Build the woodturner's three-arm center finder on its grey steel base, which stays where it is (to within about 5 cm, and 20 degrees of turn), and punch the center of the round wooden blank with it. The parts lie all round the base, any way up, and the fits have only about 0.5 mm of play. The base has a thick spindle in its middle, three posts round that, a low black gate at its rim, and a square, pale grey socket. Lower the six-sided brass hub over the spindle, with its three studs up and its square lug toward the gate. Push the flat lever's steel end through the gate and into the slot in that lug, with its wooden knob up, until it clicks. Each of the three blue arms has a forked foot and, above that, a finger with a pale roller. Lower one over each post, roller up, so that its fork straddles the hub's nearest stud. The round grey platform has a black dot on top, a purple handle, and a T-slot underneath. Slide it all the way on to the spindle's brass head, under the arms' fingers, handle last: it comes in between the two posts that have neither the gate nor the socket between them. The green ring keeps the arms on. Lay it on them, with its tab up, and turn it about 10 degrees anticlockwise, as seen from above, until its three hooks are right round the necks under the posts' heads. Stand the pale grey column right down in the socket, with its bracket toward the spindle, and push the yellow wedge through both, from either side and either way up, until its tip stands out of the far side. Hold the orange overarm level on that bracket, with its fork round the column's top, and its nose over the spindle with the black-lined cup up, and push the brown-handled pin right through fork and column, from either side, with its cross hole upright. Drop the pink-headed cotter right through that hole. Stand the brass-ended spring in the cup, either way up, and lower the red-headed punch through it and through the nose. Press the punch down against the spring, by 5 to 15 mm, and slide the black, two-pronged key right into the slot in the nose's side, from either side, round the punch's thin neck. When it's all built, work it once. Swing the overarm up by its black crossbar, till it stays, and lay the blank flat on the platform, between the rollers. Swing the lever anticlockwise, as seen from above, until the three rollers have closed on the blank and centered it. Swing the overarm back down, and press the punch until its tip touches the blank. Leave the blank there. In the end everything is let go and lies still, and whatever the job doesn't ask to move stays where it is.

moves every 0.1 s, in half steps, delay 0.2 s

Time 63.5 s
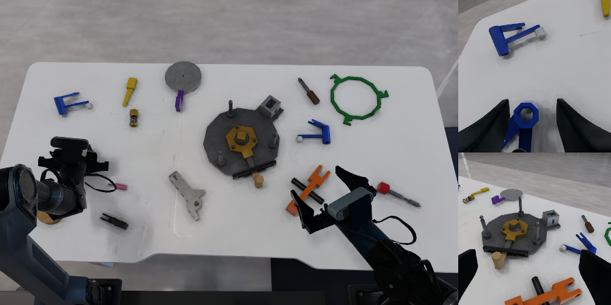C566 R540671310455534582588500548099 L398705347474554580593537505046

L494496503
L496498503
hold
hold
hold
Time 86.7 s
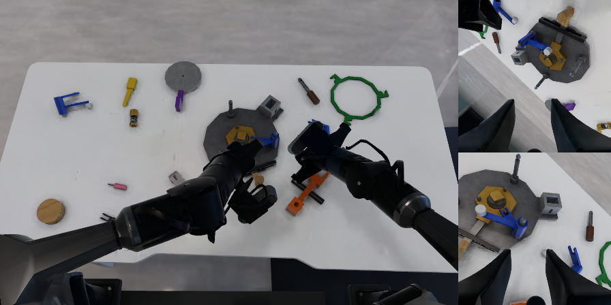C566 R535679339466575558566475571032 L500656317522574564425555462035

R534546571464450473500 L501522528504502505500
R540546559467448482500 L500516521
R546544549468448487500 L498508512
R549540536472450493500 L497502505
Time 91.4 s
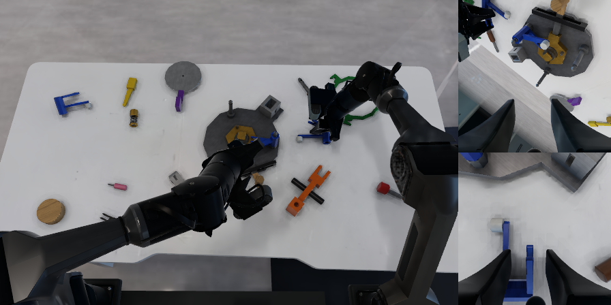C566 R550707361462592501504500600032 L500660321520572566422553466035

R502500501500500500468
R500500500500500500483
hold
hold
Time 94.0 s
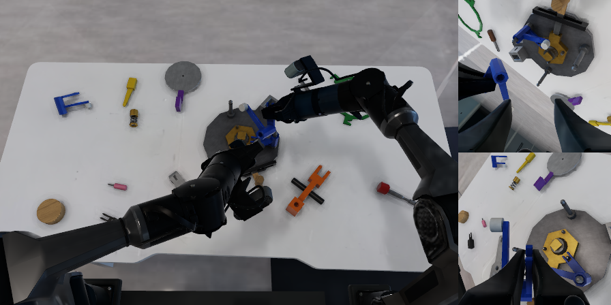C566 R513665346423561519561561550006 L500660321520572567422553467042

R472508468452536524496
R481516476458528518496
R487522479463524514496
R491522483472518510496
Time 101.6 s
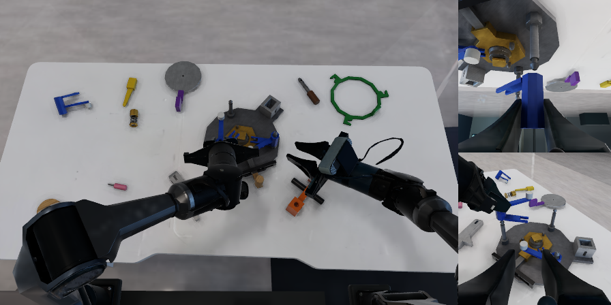C566 R528672324421537549551497586024 L492682337494571570400500492020

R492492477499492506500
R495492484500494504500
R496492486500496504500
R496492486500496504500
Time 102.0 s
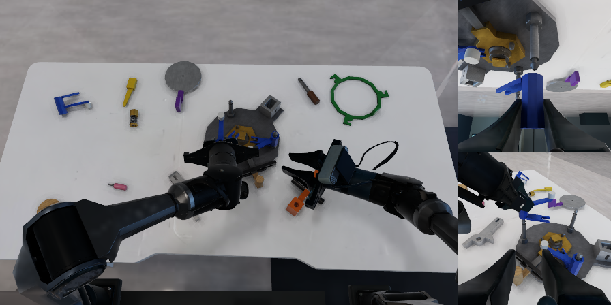C566 R526673321418536543546499589024 L492682337494571570400500492020

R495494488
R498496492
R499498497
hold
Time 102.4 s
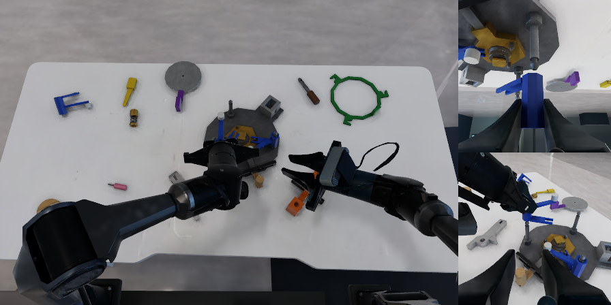C566 R526672319416535542545500589024 L492682337494571570400500491020

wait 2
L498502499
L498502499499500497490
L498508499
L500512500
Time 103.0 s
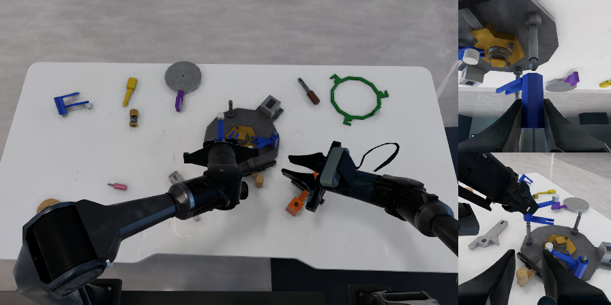C566 R526672319416535542545500589024 L491682337493571570400500491020

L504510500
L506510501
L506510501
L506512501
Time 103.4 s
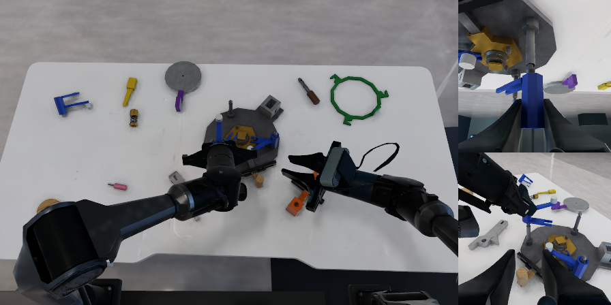C566 R526672319416535542545500589024 L491684337493571570400500491020

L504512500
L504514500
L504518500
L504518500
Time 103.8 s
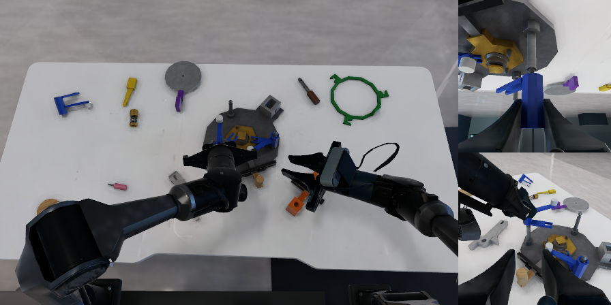C566 R526672319416535542545500589024 L491685337494571571400501491020

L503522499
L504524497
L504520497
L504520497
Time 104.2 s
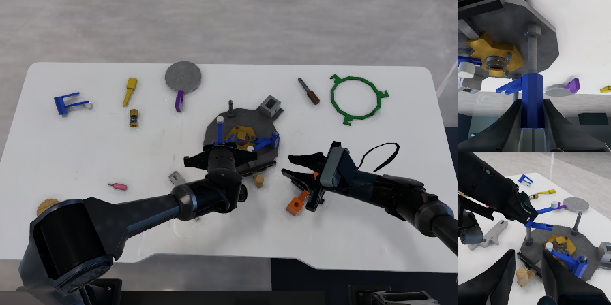C566 R526672319416535542545500589024 L491687337494570571400501491020

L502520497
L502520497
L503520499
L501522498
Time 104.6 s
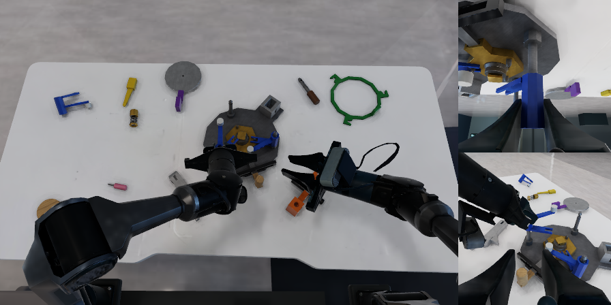C566 R526672319416535542545500589024 L491690337494570571400501491020

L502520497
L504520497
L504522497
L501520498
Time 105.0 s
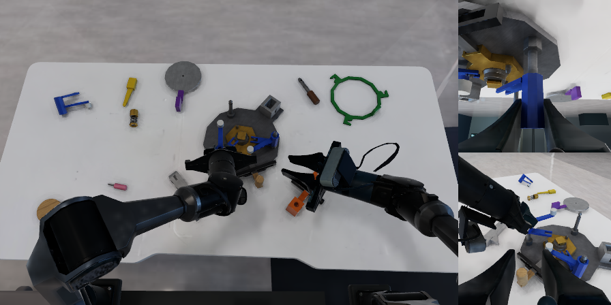C566 R526672319416535542545500589024 L491692337494570571400501491020

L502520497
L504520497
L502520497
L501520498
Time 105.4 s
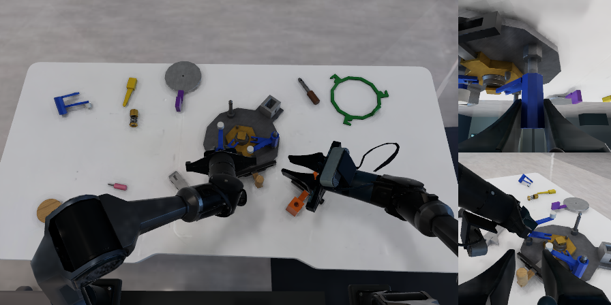C566 R526672319416535542545500589024 L491695337494570571400501491020

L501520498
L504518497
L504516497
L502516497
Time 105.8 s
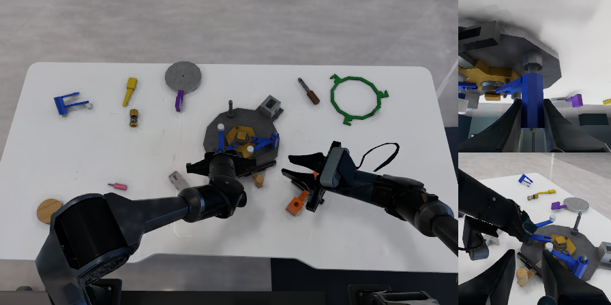C566 R526672319416535542545500589024 L491697337494570571400501491020

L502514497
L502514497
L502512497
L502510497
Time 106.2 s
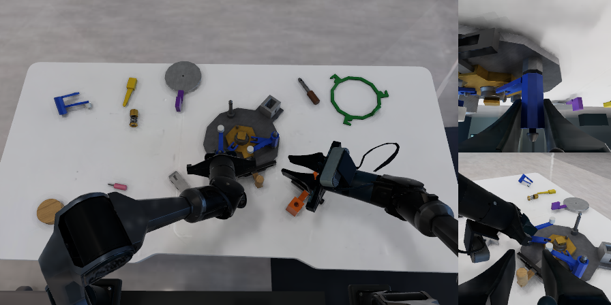C566 R526672319416535542545500589024 L491699337494570571400501491020

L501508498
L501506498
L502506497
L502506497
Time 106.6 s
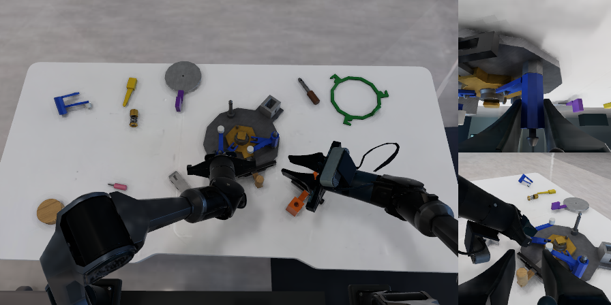C566 R526672319416535542545500589024 L491699337494570571400501491020

L502506497
L502506497
L502504497
L501504498
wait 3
R500500500500500500518 L500500500500500500516
R500500500500500500518 L499498502500500500516
R500500500502500501508 L499498502500500500513
L498490503
L500478496
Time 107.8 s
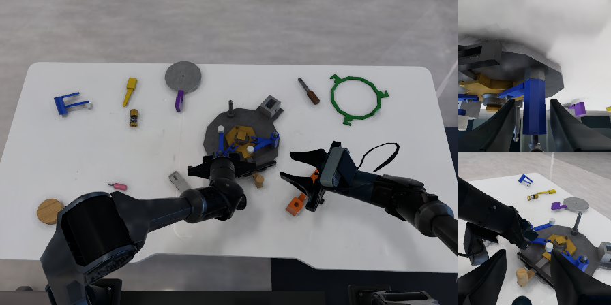C566 R526672319416535542545500589042 L492701336495572570400501492035

L502468488
L501448469
L505430450
R493500501508492493500 L501398473508490486500
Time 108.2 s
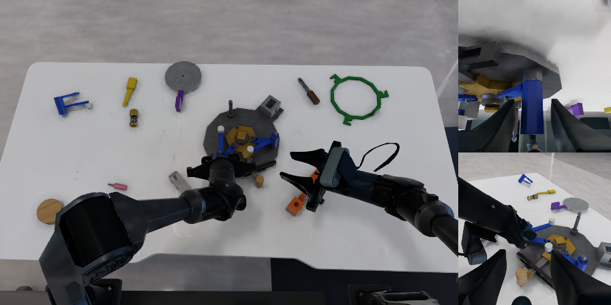C566 R526671319416535542545500589042 L491699335495572569400501491035

R485500503519486486500 L495376502512480470500
R475498509536478476500 L463384557514464458500
R468500512548470467500 L438402598512452449500
R463502518557464459500 L408432620510442449500
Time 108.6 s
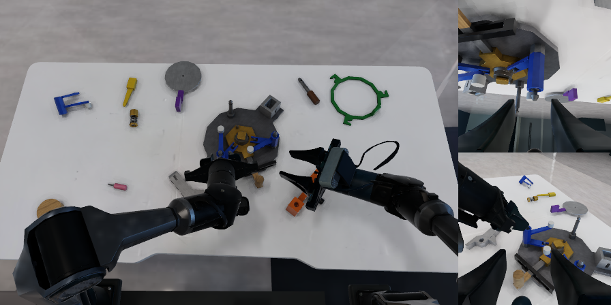C566 R524670320415534541540489591042 L491684333498570572402513484035

R457502520564462455500 L398450622509442450500
R453500519570460456500 L388462614511442451500
R451498518573458456500 L381466608512444454500
R449496517574458457500 L372472598514444458500
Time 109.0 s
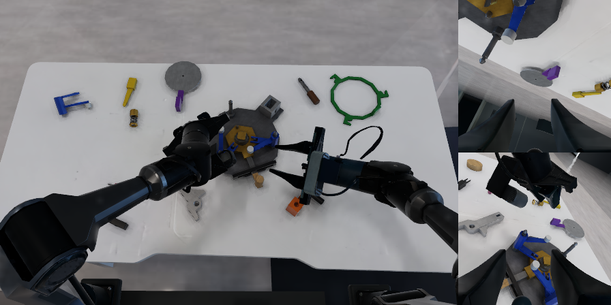C566 R517669322415538535514452586042 L473677353490568572419537454035

R448494519573458458500 L369476592513446459500
R446492518575458459500 L361482581515446460500
R444490519576458462500 L356482573516448463500
R440488517578460463500 L351484562518448464500
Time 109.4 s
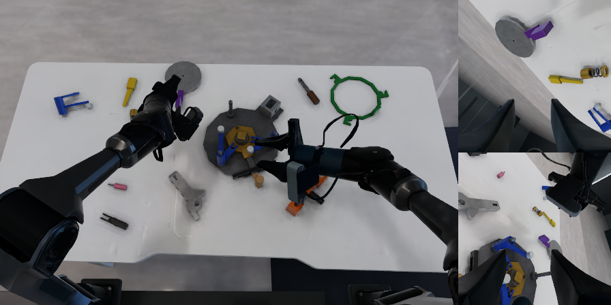C566 R509667325415542531482421558042 L449676368481567572448555435035

R438486516578460463500 L348486555517450466500
R439484514576462467500 L346494543517450469500
R439482514574464470500 L345500533517452469500
R443484512566468472500 L354516520513454473500
